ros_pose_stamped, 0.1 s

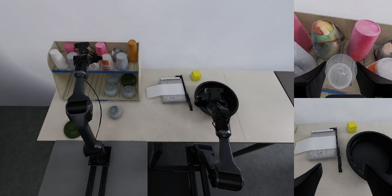R 261 -322 281, 76 -2 -65, -2 -100 0, 80. L 542 373 321, 77 12 -62, 14 -99 -1, 53. Camera -181 33 1017, 52 -2 -86, -1 -100 2
right_pose: {position: {x: 0.2607, y: -0.3223, z: 0.2805}, orientation: {x: 0.908, y: -0.009, z: 0.419, w: 0.006}}
right_gripper: {position: 0.0798}
left_pose: {position: {x: 0.5423, y: 0.3731, z: 0.3208}, orientation: {x: -0.899, y: -0.060, z: -0.432, w: 0.035}}
left_gripper: {position: 0.0532}

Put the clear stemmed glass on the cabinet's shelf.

right_pose: {position: {x: 0.2607, y: -0.3223, z: 0.2806}, orientation: {x: 0.908, y: -0.009, z: 0.418, w: 0.005}}
right_gripper: {position: 0.0806}
left_pose: {position: {x: 0.5449, y: 0.3763, z: 0.3188}, orientation: {x: -0.898, y: -0.060, z: -0.434, w: 0.034}}
left_gripper: {position: 0.0117}
